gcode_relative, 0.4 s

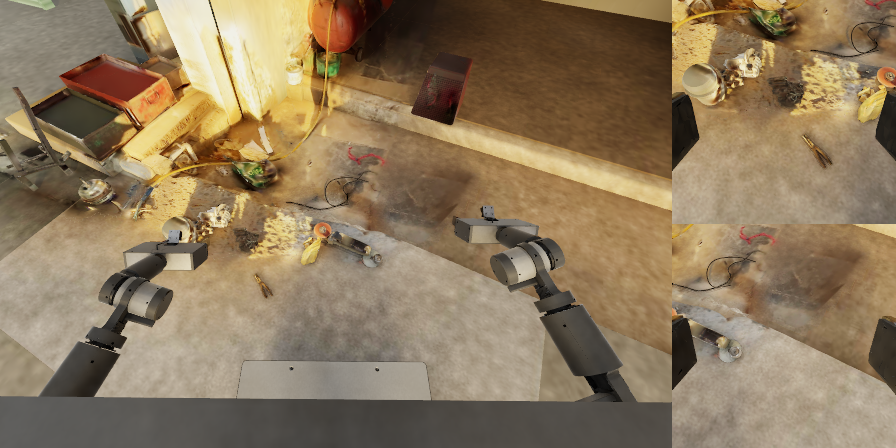R 613 -386 574, 72 0 -70, 0 -100 0, 86. L 560 414 533, 73 4 -68, 2 -100 -4, 86. Base. Camera 150 -2 1244, 56 0 -83, 1 -100 0

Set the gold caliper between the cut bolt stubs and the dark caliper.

M100 (base) 19.9 -3.2 -1.9
